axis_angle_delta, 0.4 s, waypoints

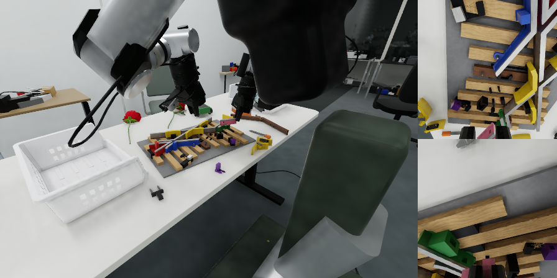R 222 -189 91, 12 24 -96, -88 47 0, 9. L 240 57 190, 0 -25 -97, 100 0 0, 19. Camera -295 509 447, 62 -62 -48, -70 -71 0

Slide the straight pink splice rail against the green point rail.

right position: -0.2 -1.7 -1.2; rotation: -0.20 0.03 -0.98 3.6; gripper: 0.0
left position: 0.0 0.0 0.0; gripper: 2.0
